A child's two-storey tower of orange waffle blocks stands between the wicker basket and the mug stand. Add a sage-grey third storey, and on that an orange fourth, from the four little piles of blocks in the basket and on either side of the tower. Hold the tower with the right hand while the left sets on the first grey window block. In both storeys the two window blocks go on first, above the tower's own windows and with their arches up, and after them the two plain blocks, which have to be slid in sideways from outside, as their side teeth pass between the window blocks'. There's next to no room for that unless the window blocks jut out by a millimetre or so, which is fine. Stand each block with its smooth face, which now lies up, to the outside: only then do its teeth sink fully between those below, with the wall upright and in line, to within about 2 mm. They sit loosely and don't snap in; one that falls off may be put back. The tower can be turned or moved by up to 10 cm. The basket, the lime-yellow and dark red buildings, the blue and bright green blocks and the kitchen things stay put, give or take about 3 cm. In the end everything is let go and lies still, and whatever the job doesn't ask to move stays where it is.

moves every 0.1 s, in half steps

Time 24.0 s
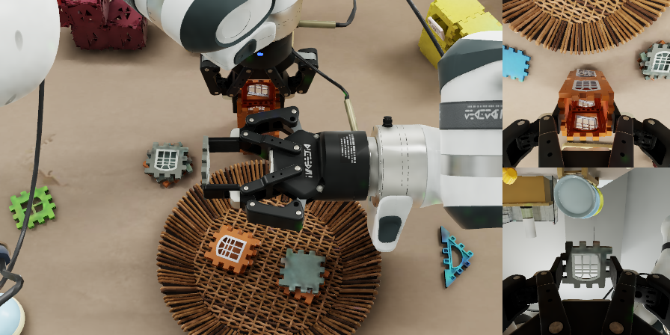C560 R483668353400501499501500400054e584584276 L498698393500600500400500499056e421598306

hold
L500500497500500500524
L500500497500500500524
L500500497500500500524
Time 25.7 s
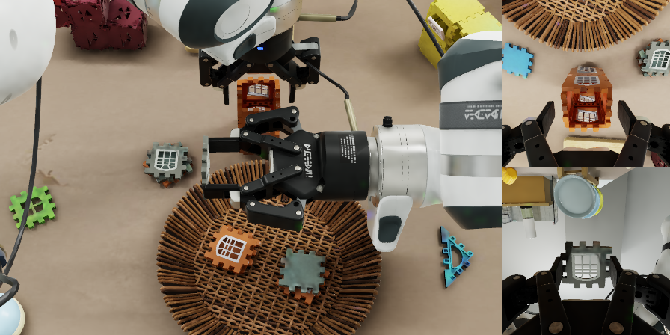C560 R483668353400501499501500400054e584584276 L498694393500600502400500498079e421597305

L498360493
L496334492
L495334491
L495346491
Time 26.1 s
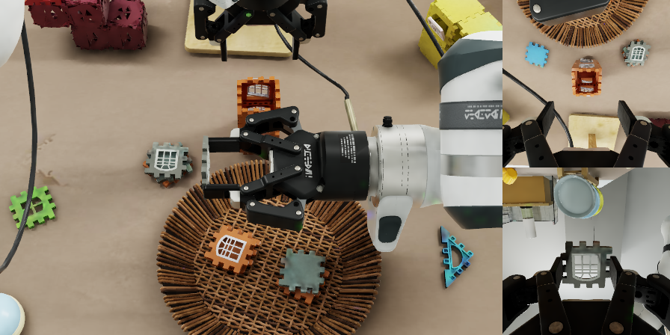C560 R483668353400501499501500400054e584584276 L498670393500600503400500498079e420593300

L487388471494500501500
L483426452493500499500
L465464408492500501460
L447488370493500502460
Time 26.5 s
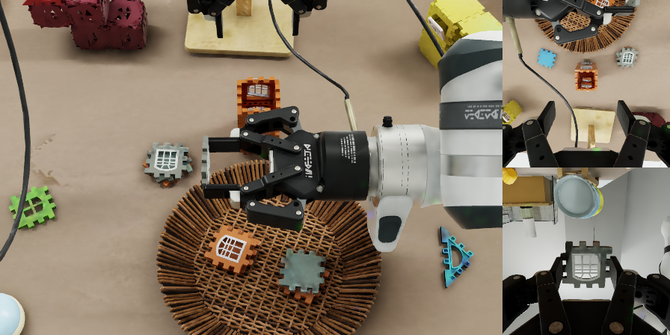C560 R483668353400501499501500400054e584584276 L497658387502600501400502498070e418590293

L430502337495500503460
L417504322499500504469
L419506338503500503485
L423508361505498504492
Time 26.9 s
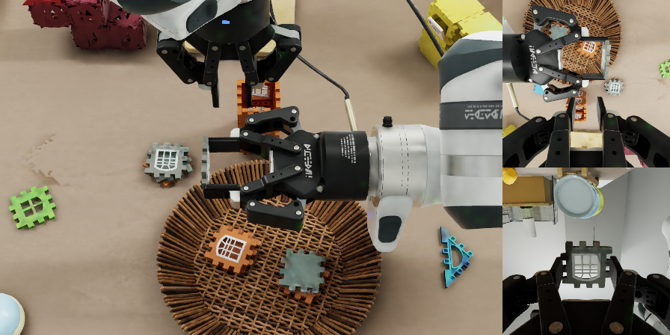C560 R483668353400501499501500400054e584584276 L490656364501600498400501499030e413582274

L439510405506498502500
L455510439
L472510471
L483510489
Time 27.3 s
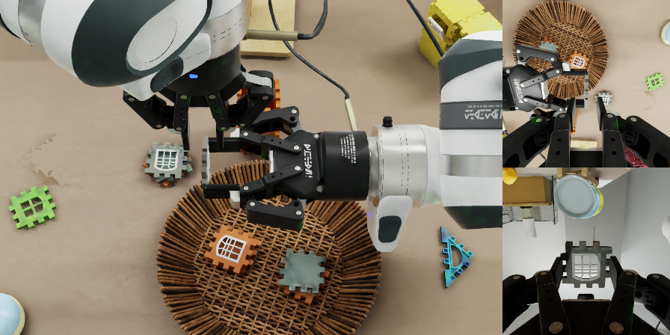C560 R483668353400501499501500400054e584584276 L484657353499600500400499499030e410580260

L493508499
L497506503
hold
hold
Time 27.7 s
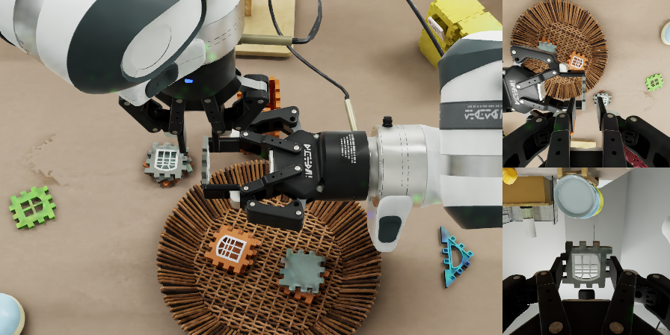C560 R483668353400501499501500400054e584584276 L483658353499600500400499498030e409580259

hold
hold
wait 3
L500506497
L500514497
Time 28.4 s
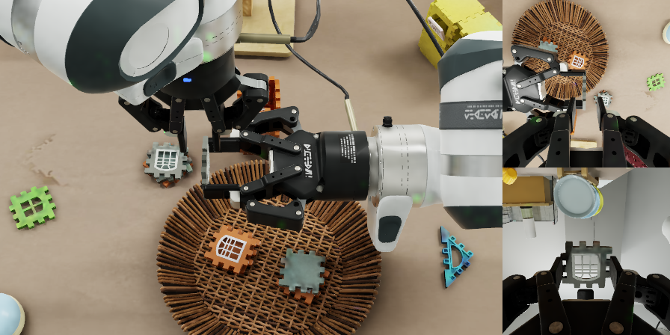C560 R483668353400501499501500400054e584584276 L483658354500600500400500499030e409580259

L499528494
L499538494
L502540494
L502536494
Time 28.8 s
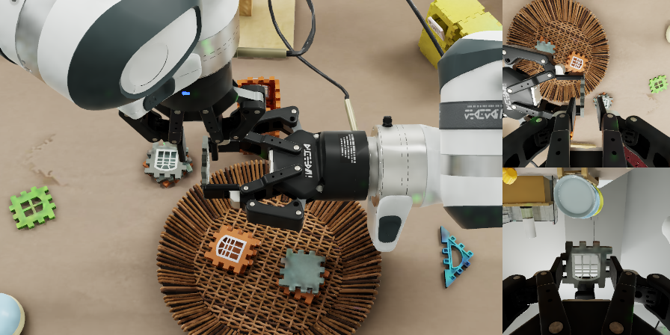C560 R483668353400501499501500400054e584584276 L482663354500600500400500498030e409580259

L504526495
L507518495
L508510496
L509506495
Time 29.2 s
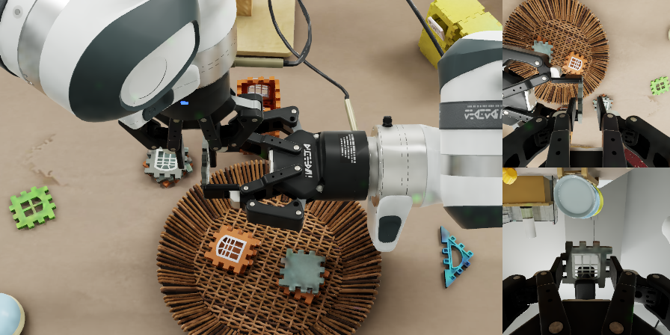C560 R483668353400501499501500400054e584584276 L482666353500600500400500498030e409580259

L509504495
L509502495
L509502495
L509502495
L508502496500502500470
L507502498500500500470
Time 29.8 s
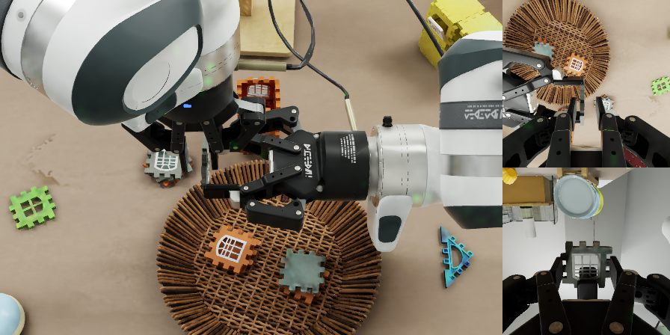C560 R483668353400501499501500400054e584584276 L483666353500600500400500499020e409580259

L504502501500500500472
L499502502499500502488
L496502502499498502494
L496502502499498502494
L496502502499498502494
L496502502
L496502502
L496502502
L496502502
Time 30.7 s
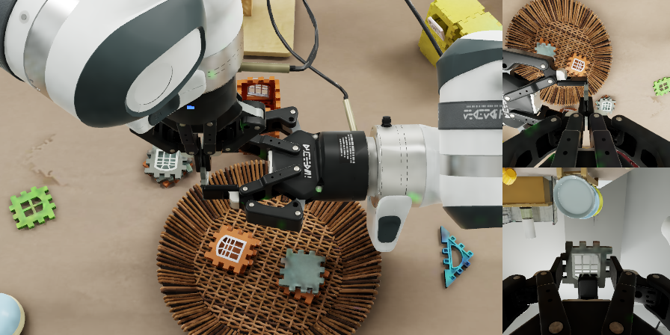C560 R482668353400501499501500400054e584584276 L484666353501600500400501499006e409580259

R502500501500500503518 L496500502
R502500501500500503518 L496500502
R502498501500500503518 L496500502
R502498501500500503514
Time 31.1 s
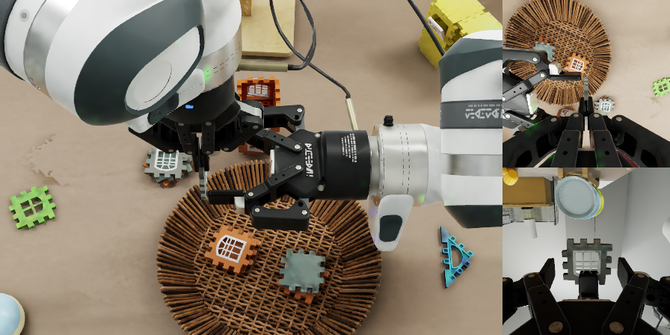C560 R483669354400501499501500400071e584584276 L483667353500600500400500498006e409580260

R497498497 L500496500
R495498493 L503494497
R495498493 L504492498
R495500493 L504492498
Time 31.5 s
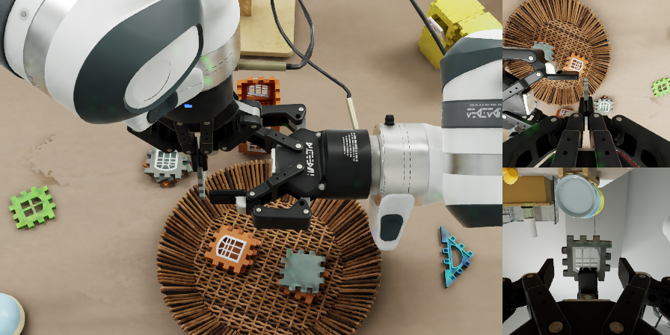C560 R483668354400501499501500400072e584584276 L483667353500600500400500498006e409580260

R495502496 L504494498
R497502497 L503496497
R497502497 L503498497
hold
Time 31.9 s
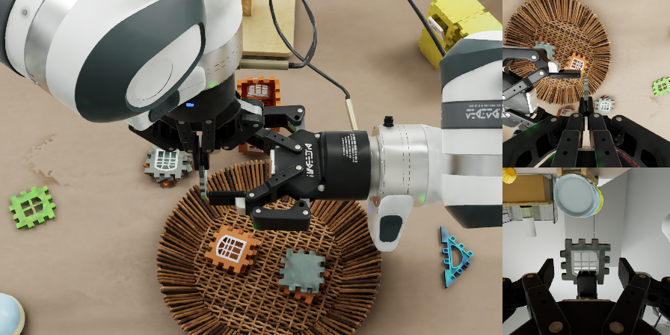C560 R483668353400500499501499400072e584584276 L483666353500600500400500498006e410580260

R506502499
R514500499
R538500501
R564500501
R584500499
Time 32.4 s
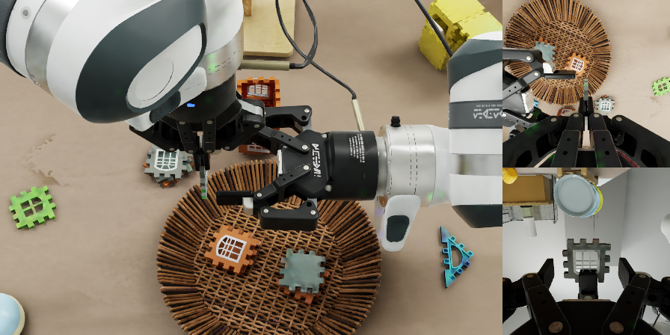C560 R486669354400500498502499400072e585584276 L483666353500600500400500498006e410580260

R595498498
R582494495
R565492491
R540490486
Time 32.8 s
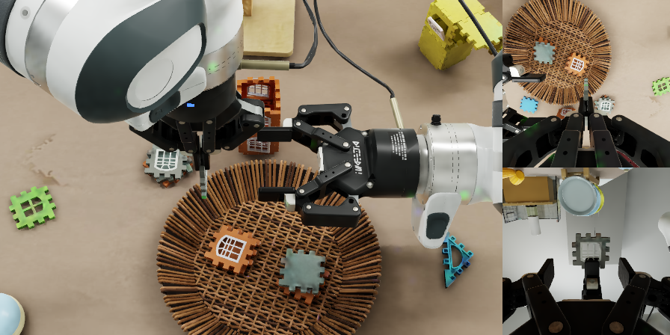C560 R496669355400499499501499400072e587583276 L483666353500600500400500498006e410580260

R524490486
R517492486
R516492487
R515492489
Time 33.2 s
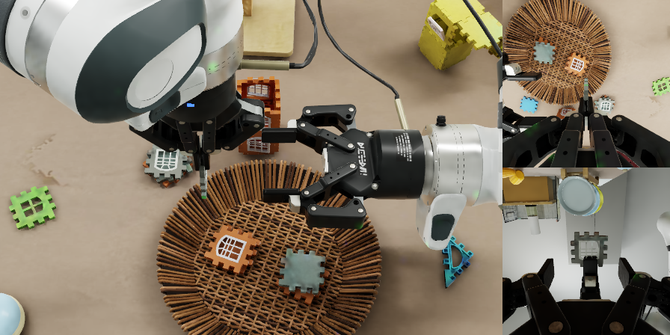C560 R497669355400499499501499400072e588583275 L483666353500600500400500498006e410580260

R515492489
R514492493
R512494495
R507496498
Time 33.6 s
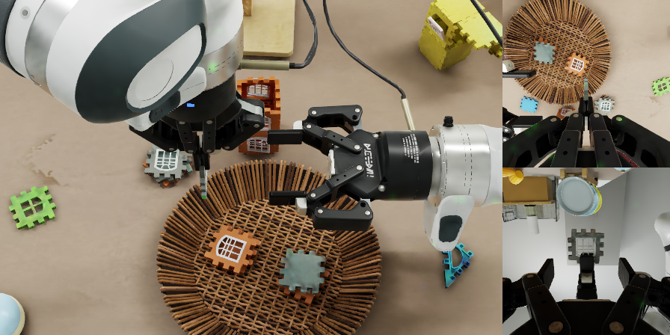C560 R499668354400500499501501400072e588583273 L483666353500600500400500498006e410580260

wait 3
R497502503
R497502503
R497502503
R497502503
R497502503
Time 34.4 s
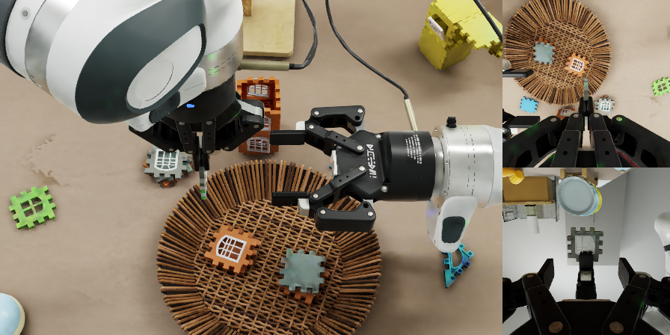C560 R499668353400500499501501400072e588582272 L483666353500600500400500498006e410580260

R497502503
R497502503
R497502503
R497502503
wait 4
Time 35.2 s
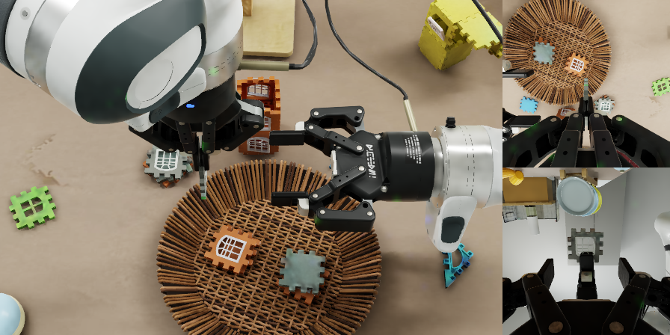C560 R499668353400500499501500400072e588582273 L483666353500600500400500498006e409580260

hold
hold
hold
hold
hold
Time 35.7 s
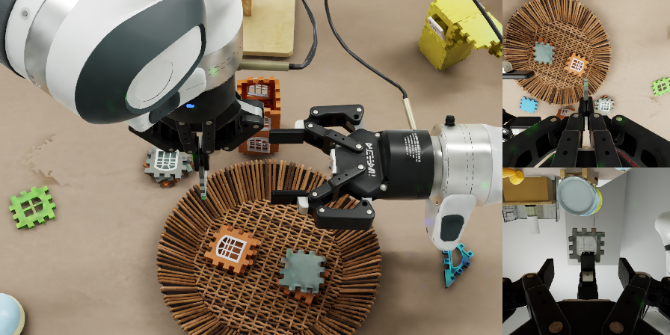C560 R499668354400500499501500400072e588583273 L483666353500600500400500498006e409580260

R500500497501500498515 L504500508500492500494
R500500497501500498515 L506500518500482500494
R500500497501500498515 L515500544500454500494
L525500570500430500494
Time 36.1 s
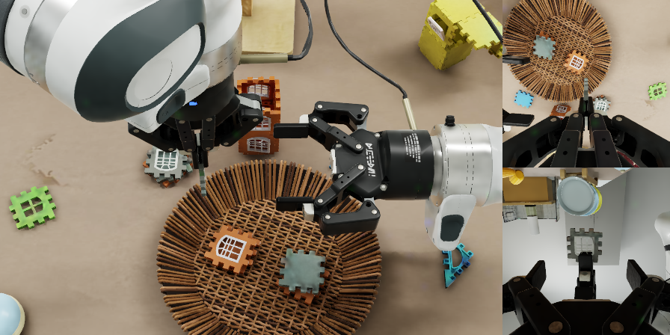C560 R499668354400500499501500400087e588583273 L483666355499600501401499485006e410580261

L539500600498404499494
L551504620497388497494
R501504498505500491500 L559508632494378498494
R504506498510500482500 L562508635493372496494
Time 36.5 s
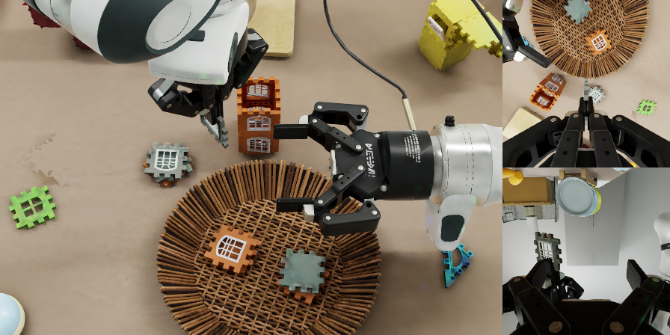C560 R499669353400501498502501400087e588582272 L486665369499600503425501434006e412582274

R513516500523498460500 L563512636491370498494
R517522501537498440500 L563514633493370496494
R524524499551490417500 L561526624491386498494
R530522499558484402500 L557536613493402499494
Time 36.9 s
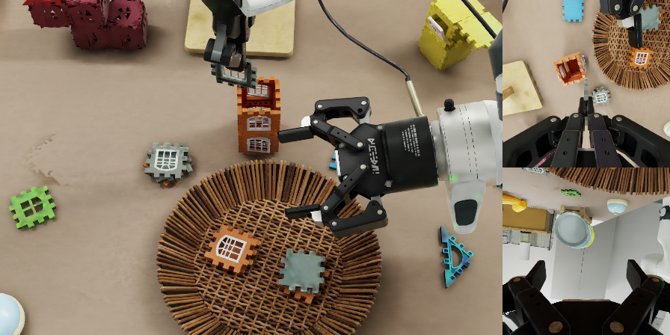C560 R502674353405531495510516402087e588581265 L492666386499600502477502403006e417589293

R534522500559476395500 L550548593493432499494
R537520502557470394500 L542552577493456499494
R537524505556464396500 L533548554494476498494
R538530508556460396500 L523542538496488499494
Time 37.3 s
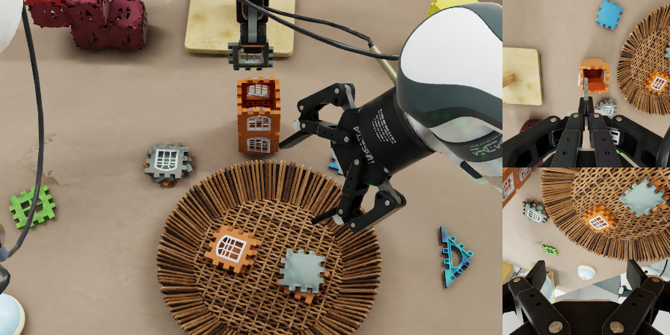C560 R508678352438579497542530414087e587580253 L496673396499600500501500400006e421596303

R531528510557456397500 L516530524497494500494
R524524512562456398500 L513520516
R514514517566456412500 L514514512
R508508522568454421500 L512510510
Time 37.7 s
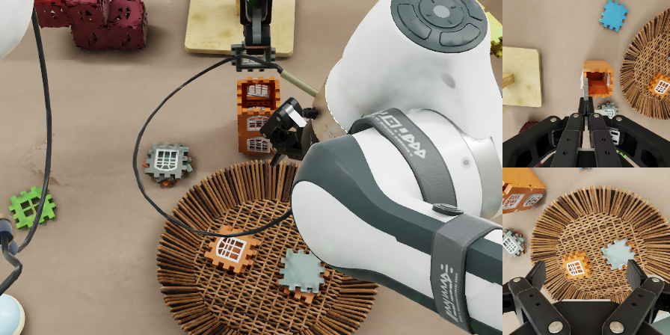C560 R510682354485597516575522438087e584580249 L497675397499600500502500400006e422597305

R498502530567452441500 L509510511
R491502536564450457500 L509512511
R487506544562448466500 L509512511
R483508548561448467500 L509512508
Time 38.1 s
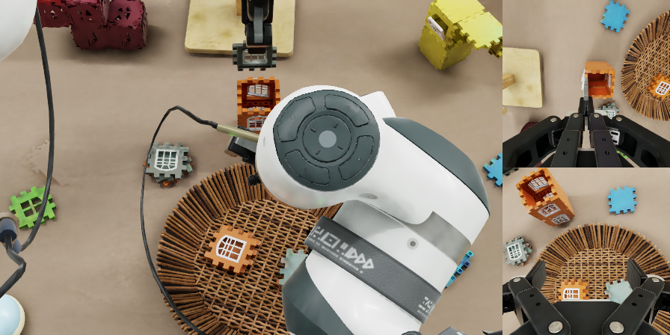C560 R507681360500588548593518468087e580581248 L497675398499600500502500400006e422598306

R479510550558450465500 L508508506
R473510548555452465500 L503504503
R469512547546460470500
R464510546536466475500 L497496497
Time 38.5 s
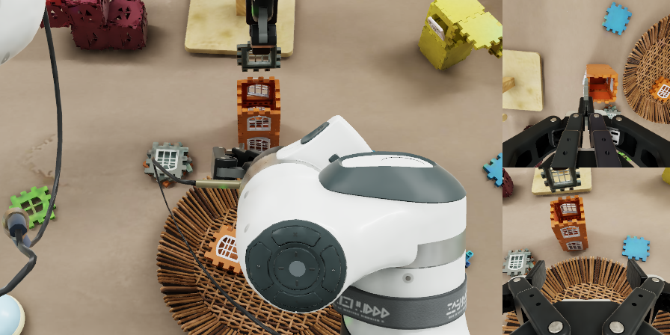C560 R504682367501570572600505494087e576582250 L498676399499600499503499400006e423599307

R463506542521478484500 L497496497
R464502540512486492500 L497496497
R473500532503494497500
R478502523
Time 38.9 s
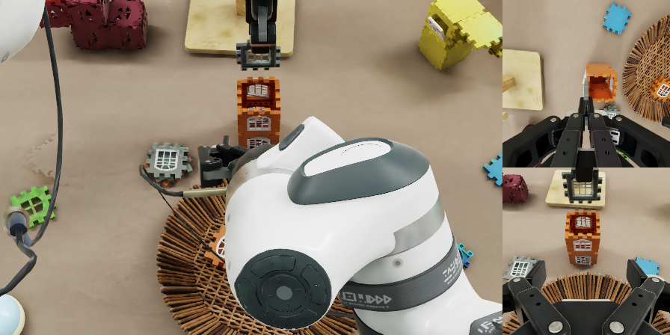C560 R500682371498564577600500503087e576582258 L498676399499600499503499400006e423599307

R487504515
R492504509
R496504505
hold
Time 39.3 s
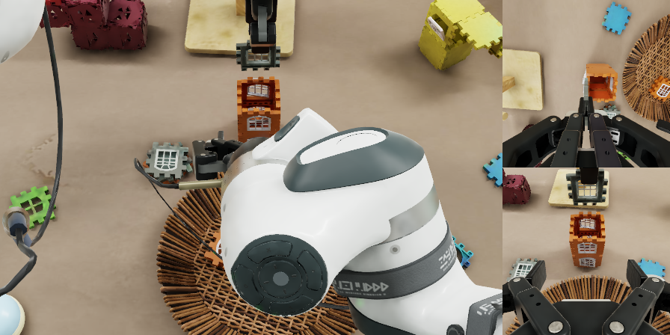C560 R498682373497565576600501503087e578582262 L498676399499600499503499400006e423599307

hold
hold
hold
hold
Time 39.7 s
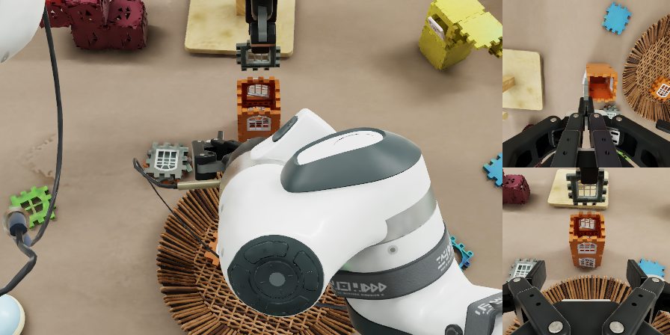C560 R498683373498564576600500502087e578582262 L498676399499600499503499400006e423599307

hold
hold
hold
hold
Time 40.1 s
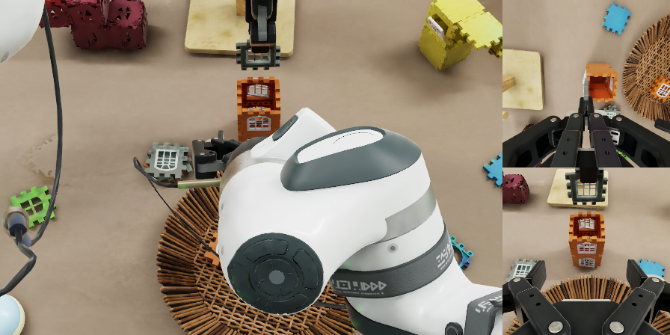C560 R498683373498565576600500502087e578582263 L498676399499600499503499400006e423599307

hold
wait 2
R500502503
R501506508
R500516518
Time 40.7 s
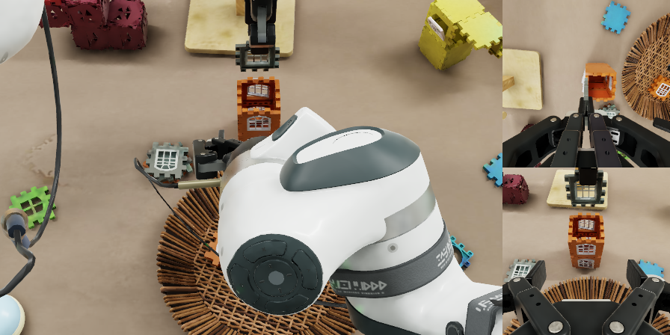C560 R499683374499564577600498503087e579582265 L498676398499600499503499400006e423599307

R498526527
R495538537
R490548544495502506500
R487556547494502508500
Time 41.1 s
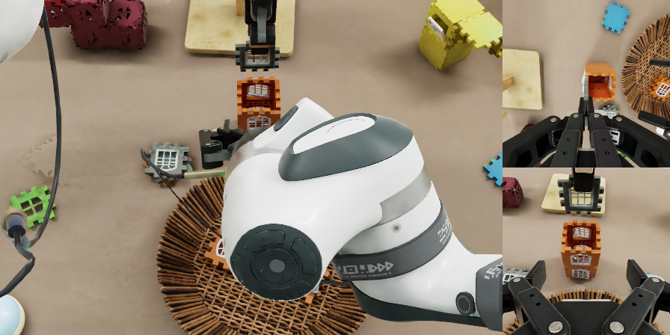C560 R500685380500562578600496503087e584584275 L498676398499600499503499400006e423599307

R484562547494502508500
R483562543494502508500
R483558536495502506500
R484548526496502505500
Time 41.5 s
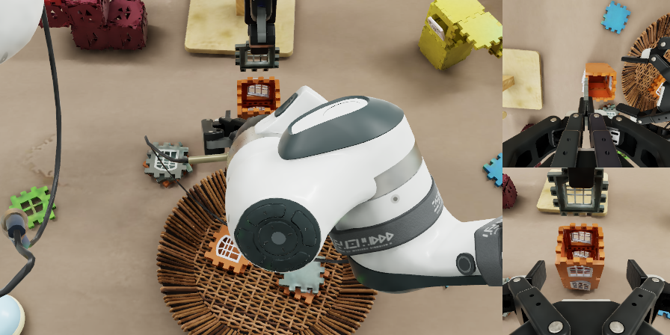C560 R500692387499564577600498503087e588589289 L498676398499600499503499400006e423599307

R485540521
R486532517
R487528513
R489524509
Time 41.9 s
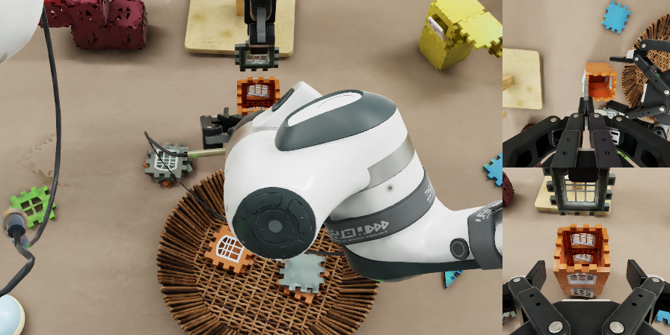C560 R499695390499564577600498503087e589592295 L498676398499600499503499400006e423599307

R491522508
R491522508
R492522506
R492520504
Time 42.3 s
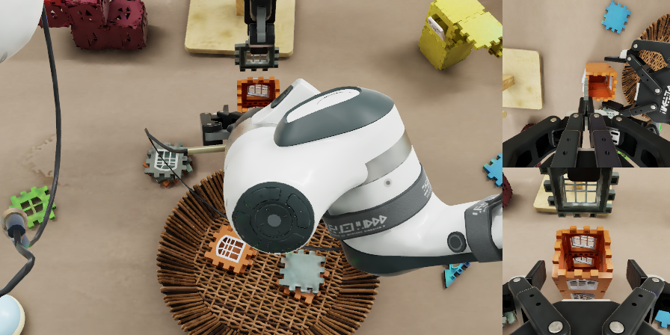C560 R499697392499564577600498503087e590593297 L498676398499600499503499400006e423599307

R493520502
R493516499
R493514496
R493514496
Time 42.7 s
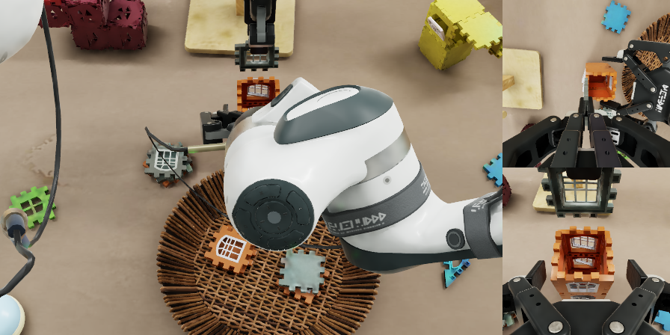C560 R499697393499564577600499503087e590594298 L498676398499600499503499400006e423599307

R494512495
R494512495
R494510495
R495506496
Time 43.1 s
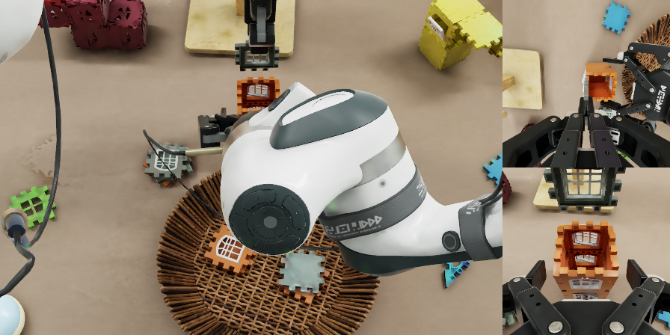C560 R498699392499564576600499502087e589594299 L498676399499600499503499400006e423599307

hold
hold
hold
hold
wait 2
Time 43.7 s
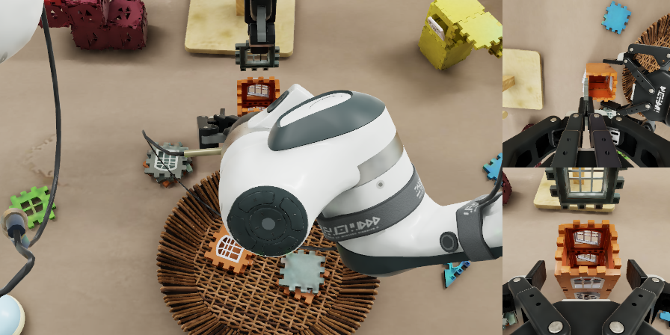C560 R498699392499564577600500502087e588595299 L498676399499600499503500400006e423599307

R501498498500500500485
R501498498500500500485
R501498498500500500485
hold
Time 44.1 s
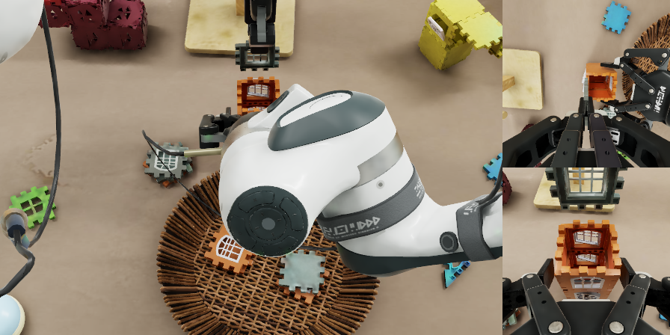C560 R498699392499564577600500502072e588595299 L498676399499600499503499400006e423599307

hold
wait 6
R501498498500500500492
R501498498500500500492
R501498498500500500492
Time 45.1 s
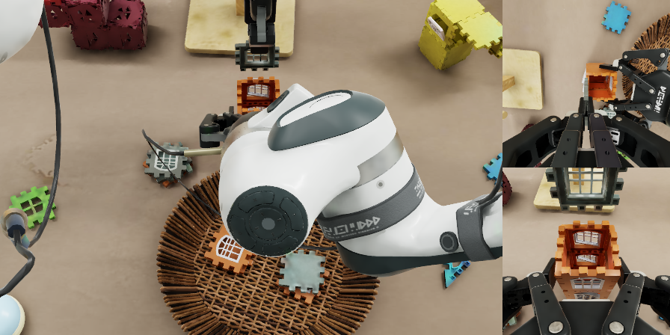C560 R498699392499564577600499502064e588594299 L498676399499600499503499400006e423599307

hold
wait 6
R501504498497500500494
R501502498499500502494
R501502498499500502494
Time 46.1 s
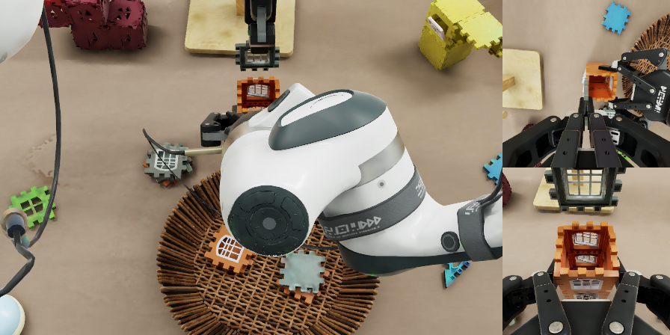C560 R498699392499564577600500502058e588594299 L498676399499600499503499400006e423599307

hold
hold
hold
hold
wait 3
